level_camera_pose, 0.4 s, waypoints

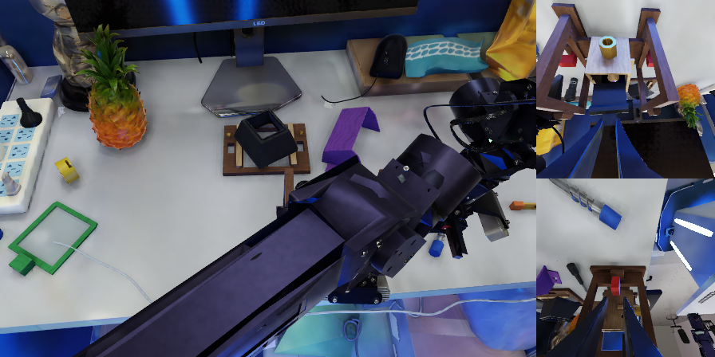R 195 515 310, -39 92 -1, -1 -1 -100, 21. L 94 435 296, 0 73 68, -100 -1 1, 18. Camera 607, 0 80 61, 100 0 0
R549629328461592499499499400021 L524609324500573568400499501018

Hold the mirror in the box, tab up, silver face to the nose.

R549629328461592499499499400020 L524610324498573569400496501000
